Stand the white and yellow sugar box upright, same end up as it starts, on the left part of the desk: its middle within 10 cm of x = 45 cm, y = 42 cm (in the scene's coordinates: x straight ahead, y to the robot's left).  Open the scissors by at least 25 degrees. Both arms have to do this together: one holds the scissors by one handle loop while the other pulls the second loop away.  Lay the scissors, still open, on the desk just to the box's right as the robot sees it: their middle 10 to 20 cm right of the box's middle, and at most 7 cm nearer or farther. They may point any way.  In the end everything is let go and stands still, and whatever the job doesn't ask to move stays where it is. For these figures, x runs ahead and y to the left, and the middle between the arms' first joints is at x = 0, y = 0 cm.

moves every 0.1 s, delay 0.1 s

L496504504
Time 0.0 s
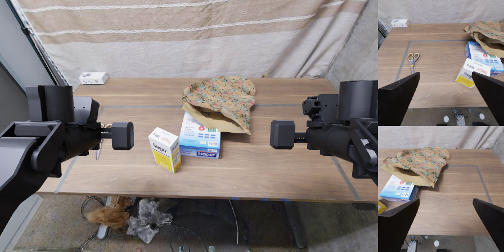C547 R564596335503566575600498498086 L439595333504566575600500494086

L492508508499499500500
L481519518498497500495
L473526526498496500495
L465535533497495500495
L462538536496495499500
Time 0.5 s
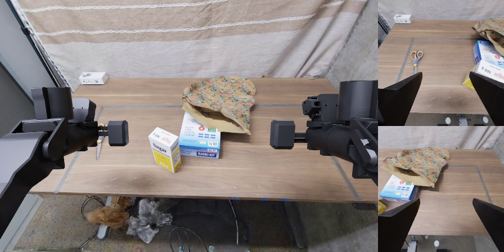C547 R564596335503566575600498498086 L431604342501568574600500499080

L461539537496495499493
L460538538497495500500
L461538539497495500493
L460538538497494500500
L460538538497494500494
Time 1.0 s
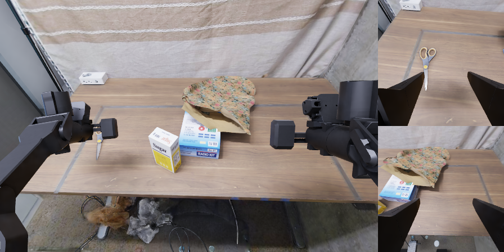C547 R564596335503566575600498498086 L412624360495573569600499508070

L460538538497495500500
L461538539496495500494
L460538538496494500500
L464535534497495500495
L467532531497495500500
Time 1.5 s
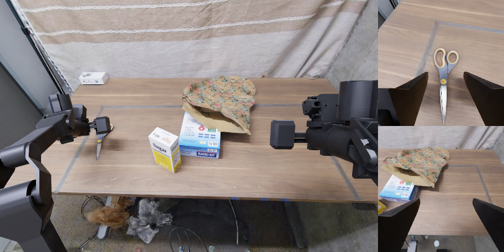C547 R564596335503566575600498498086 L393644379489577563598499518060

L477522522498497500500
L485513514
L494505506
L498501502
hold
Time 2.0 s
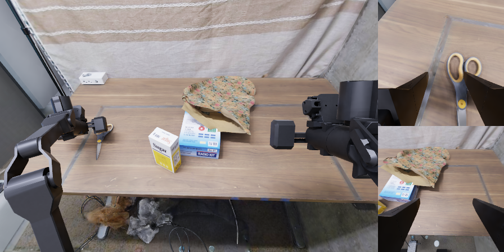C547 R564596335503566575600498498086 L384653387487579560598499522058

hold
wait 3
L502503504500502500465
L502508506499504500465
L502513511500505500479
L501516514500504499500
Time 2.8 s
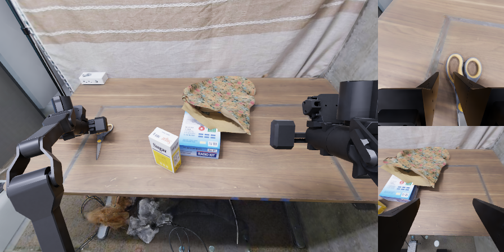C547 R564596335503566575600498498086 L385654389489579561598500518020

L500516513500502499507
L499513512
L498510508
L499507507
L500504503500500500476
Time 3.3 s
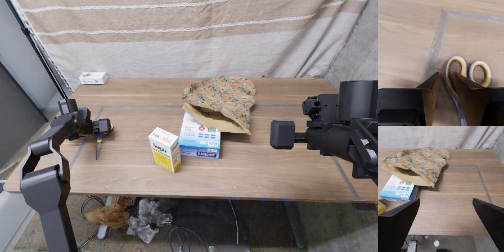C547 R564596335503566575600498498086 L384661394492579561599499515023

L500501501500500500476
L500501500499500500490
L500501500500500500493
L500501499500500500493
L500501500500500500493
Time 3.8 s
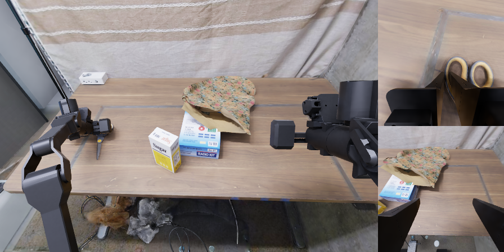C547 R564596335503566575600498498086 L384662395492579561599499515007

hold
hold
hold
R493501500501497498500 L500495500
R486501500503495497500 L500491499
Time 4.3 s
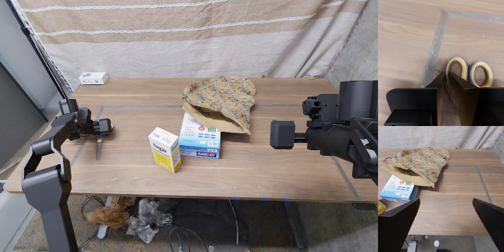C547 R563596335502566575600498499086 L384662395492579561599499515007

R469502499506488493500 L502481498
R456503499508483490500 L503473496500501501493
R443504499510478486500 L512474483500504501493
R437504498512476485500 L522478472500506500493
R434505498514475484500 L532481460500508500493
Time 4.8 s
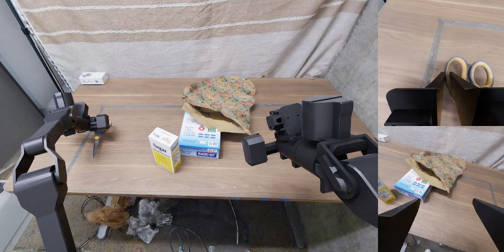C547 R542597335490557582595480526086 L387652390493579561599499512007

R434507498515475484500 L536481454500510500493
R435509498518475483500 L538480450501511500493
R436510498520475483500 L538480450500511500493
R440512498522476484486 L538480450500510500493
R442513498523476484486 L538479450500511500493
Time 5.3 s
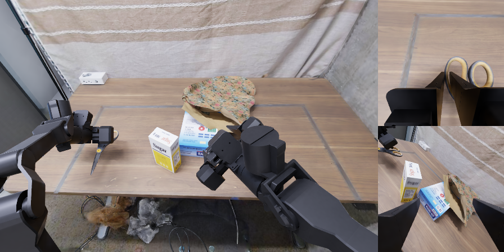C547 R508602333464538586565444552081 L405641367504579561600499495007

R445514498524477485483 L536481452501510500493
R446515498525477485494 L535482454501510500493
R449515498526478486483 L529485462500508500493
R450516497526478486495 L524488469500506500493
R450517497526478486482 L515492480500504500493
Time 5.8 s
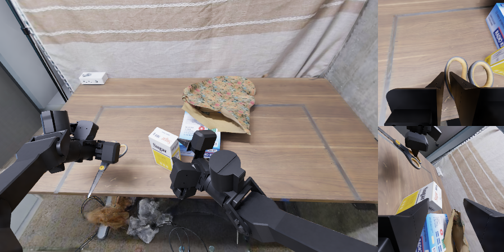C547 R481610331437516576526412540049 L420632345514578561598499479007

R451516497527478487495 L510495487
R455514497524480488486 L504497495
R460513497522482489500 L501499498
R472508499515488493492
R482506499510492496500
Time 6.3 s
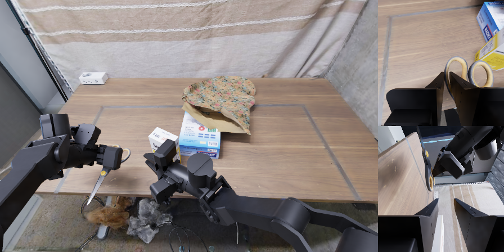C547 R459619329415505552498400506027 L424630341516578560597498476007

R492501499504497498500
R498500500
hold
hold
hold
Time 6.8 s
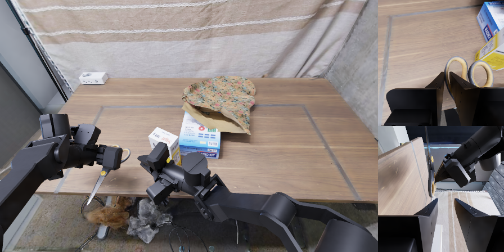C547 R456621328412505548494400500026 L424630341516578560597498476007

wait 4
R497505503
R494509504
R488520509
R484528513
R478523514
R476514514500499500500
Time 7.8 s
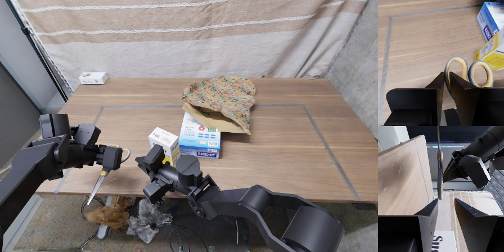C547 R451629332413505548495400500026 L424630341516578560597498476007

R474505514
R473502514
R479501511
R485501508
R492502504500500500494
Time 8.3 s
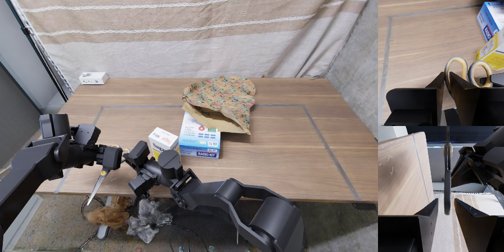C547 R439631338412505547495400500026 L424630341516578560597498476007

R497502501500500500494
R500501500500500500488
R500501501500500500490
R500501500500500500491
R500501500499500500494
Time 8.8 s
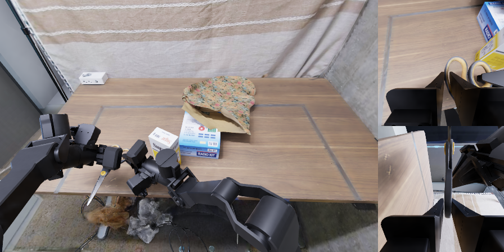C547 R438632339412504547495400500009 L424630341516578560597499476007

R500501500499500500495
R500500500500500500495
R502501499500501500504
R503501499499503500500 L501500500500498500493
R507501498499506500500 L500499500500494500493
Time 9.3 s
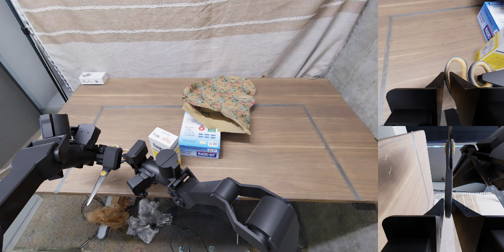C547 R438632339413505548495400500008 L424630341516578560597499477007

R509501497499508501500 L499500500500492500493
R512502497498509501500 L499500500500491500493
R512502496498510501500 L499501500500490500493
R513501496498511501500 L499501500500489500493
R512502496498511501500 L499501500500488500493
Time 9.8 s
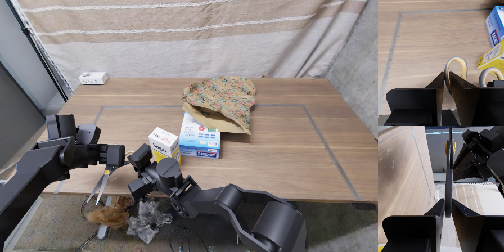C547 R443632338421505561496400503008 L424630341507578562600499491007

R511501496498510501500 L499500500500489500493
R510501497499509500500 L499501499499491500493
R505500498500505500500 L500501499499495500493
hold
hold
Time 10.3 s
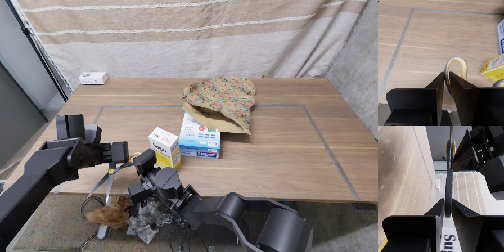C547 R448633338431506572497400505008 L424630340498578562600499505007

hold
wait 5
R501500499499501500500 L500500501501498500493
R503500499499503500500 L501500501501497500493
R503500499
hold
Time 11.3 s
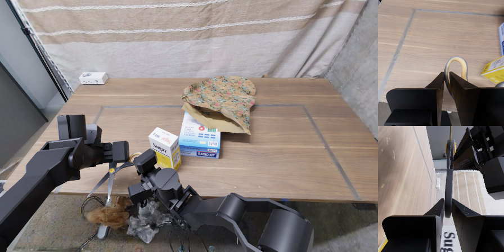C547 R449633338432506573496400505008 L424630340496578562600499508007

hold
hold
R499500499500499500519
R500500500500500500519
R500500499500500500512
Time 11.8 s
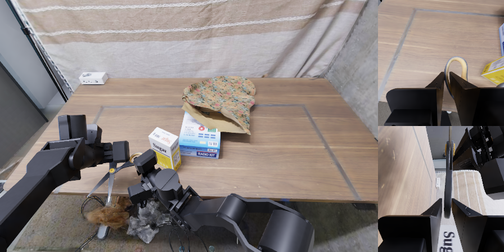C547 R448633337432506573497400505022 L425630340496578562600499508007

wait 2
R501500502
hold
R502500501 L501499499
R503500501 L501498499499499501493
R506501498 L501499500
R508501494 L499500500
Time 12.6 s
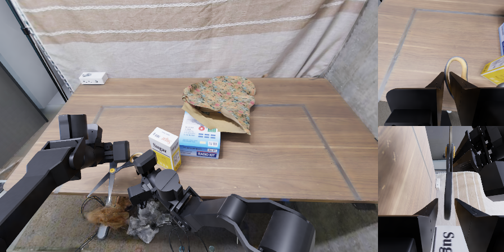C547 R449632336432506573497400505026 L425629340495578562600500508007

R518499485499501500500 L496504504
R526498477498501501500 L494506508
R538491482493506505500 L488513519
R546484492488510508500 L482518527500499500493
R554477500483514512500 L483527539500498500493
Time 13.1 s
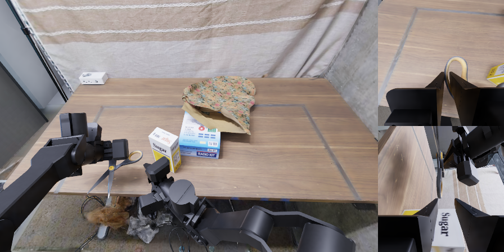C547 R461629329435508576501401511026 L421633345494579561600500509007

R558475503480516514500 L487532549500498500493
R560473504479517515500 L502534552
R560474504479517514500 L514532551
R561475504479518515500 L516532536
R561476503480518516500 L510533522
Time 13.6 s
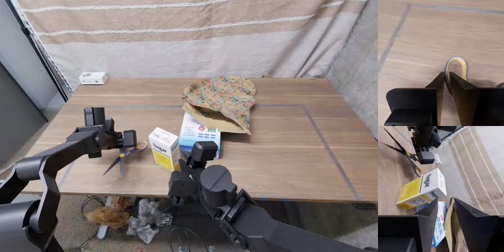C547 R490615331456523587531413539026 L421650368493579561599500511007

R561477503481520518500 L503527509
R562478503481521519500 L501520503
R563480503482522520500 L500513500
R563482503483523521500 L500511499
R563485503484524522500 L500505500
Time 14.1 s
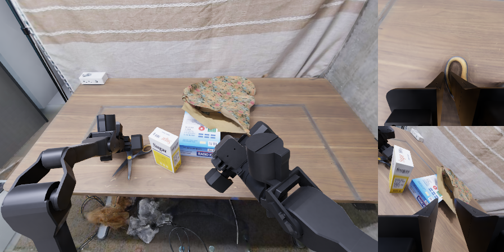C547 R521604333479542589571444543026 L423660372493579561599500511007

R562487502485524522500 L500502500
R561489502486525521500
R559489502486525521500
R551491502488521518500
R543493501490517515500
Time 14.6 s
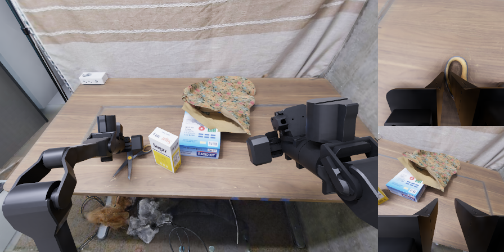C547 R553597335499559581598484513026 L423661372493579561599500511007

R528495501494511510500
R518497501496508506500
R507499501498503503500
R503500500
hold
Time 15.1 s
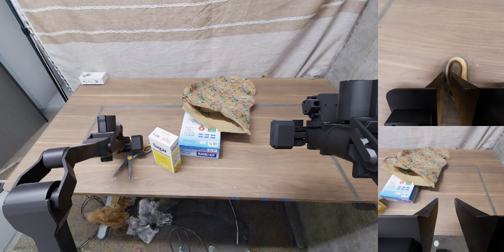C547 R564595335502566575600498499026 L423661372493579561599500511007

hold
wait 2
L500500499500499500517
L500500500501499500517
L500500500500500500516
hold
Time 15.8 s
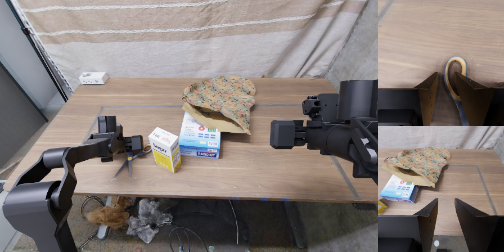C547 R564595335502566575600498499026 L423661372493579561599500512025

L501494497
L501490493
L504475491500498499509
L508464491499497498509
L516451496498494495524
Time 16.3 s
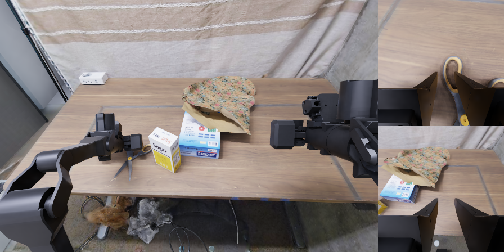C547 R564595335502566575600498499026 L424655369493579560599500513031

L521444500497492493519
L527442498497489492533
L529443495496488492519
L537452486496484491522
L542460478496481490507
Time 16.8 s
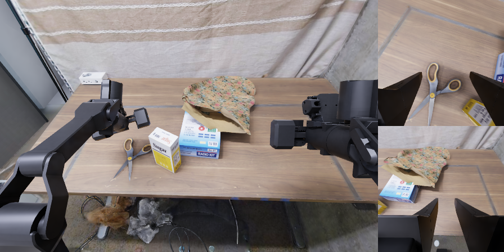C547 R564596335502566575600498499026 L437627367492584554595489530079

L546472469497479490506
L548480465497478491500
L549487462497477492500
L550489461498477492500
L544492464498479492500
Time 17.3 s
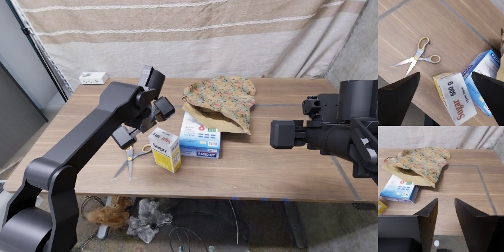C547 R564596335502566575600498499026 L462615351486588545575480563086

L539493468498481493500
L526496478499487495500
L517497486500492497500
L506499495500497499500
L502499498
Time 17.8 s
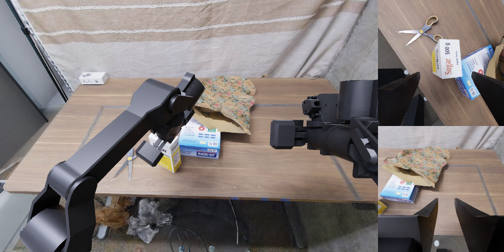C547 R564596335502566575600498499026 L477613339483590540556476579086

hold
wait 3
L499499502500502501500
L498499503500504501500
L498500506498508503500
L497502509496511504500
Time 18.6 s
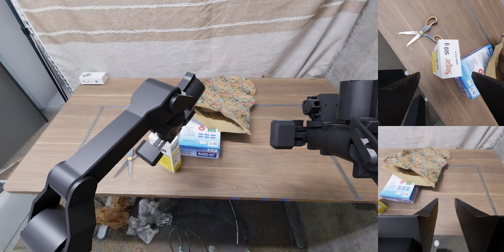C547 R564596335502566575600498499026 L477612339483590540559477577086

L497510514489509506500
L498518517483504507500
L497523515483501505495
L496525513487500504495
L495527511493500502490
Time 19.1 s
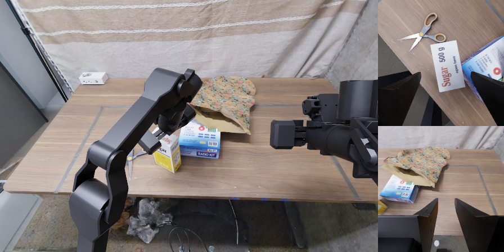C547 R564596335502566575600498499026 L475619346478595523567498574080

L494525508496500501495
L495519505499500500493
L496513503
L499505501500500500488
L500501500500500500488
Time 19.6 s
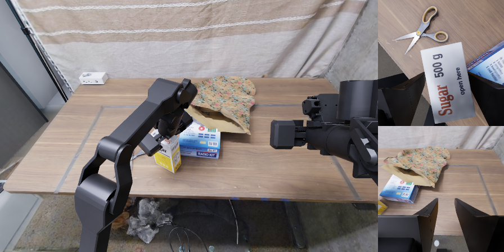C547 R564596335502566575600498499026 L473629349477595518568502574066

L500500500500500500494
L500501500500500500488
L500500500500500500488
L500500500500500500488
L501500500500500500488
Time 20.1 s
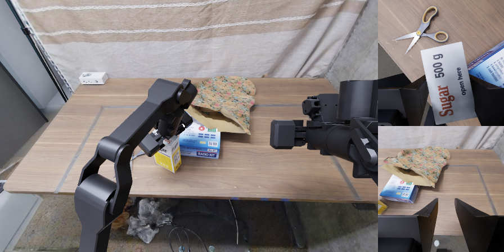C547 R564596335502566575600498499026 L473629349476595518568503574047

L500500500500500500494
L500499500500500500488
L501500500500500500494
L501500500500500500494
L500500500500500500494
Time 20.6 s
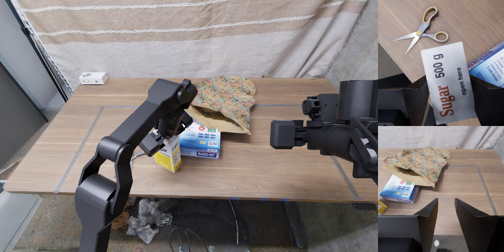C547 R564596335502566575600498499026 L473629349476595518568503574044

L500500500500500500504
hold
L499493499501500499500
L500486497502500499500
L493475496504500498500
L487467495506501498500
L472477499505503499500
L460490502502505500500
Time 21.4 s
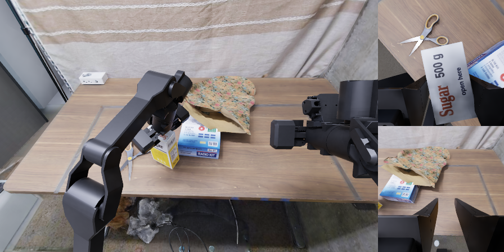C547 R564596335502566575600498499026 L469620347479595523568498573044

L453497505499506501500
L453497505499506501500
L453497505500506500500
L453498505500506500500
L453498506499505500500
